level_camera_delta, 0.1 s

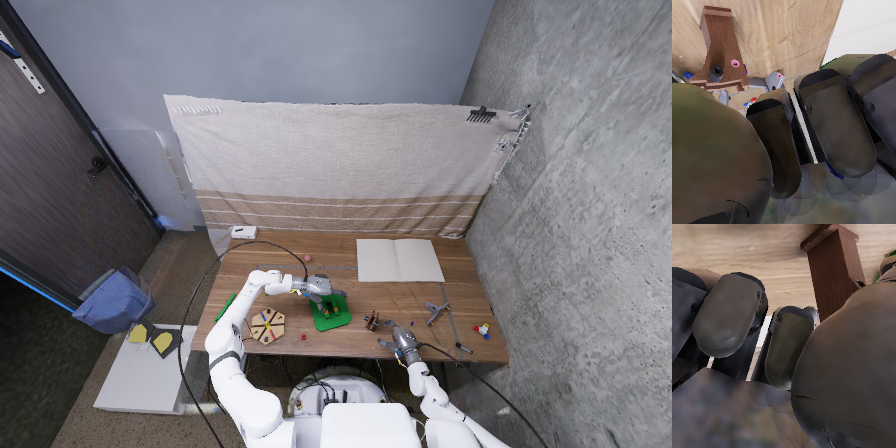R 229 1225 448, -61 70 36, -50 1 -87, 59, tips -19 -132 239, -18 -199 239, 4 -138 136, 28 -137 128, 36 -151 114. L 1 1119 545, 35 93 -10, 82 -25 51, 95, tips -67 117 222, -70 226 219, -24 140 124, -1 144 121, 16 150 113. Camera 1317, 1 74 67, 100 -1 0

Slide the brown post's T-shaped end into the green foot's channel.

R500500500500500500502t500500500i500500500 L471513499507508515500
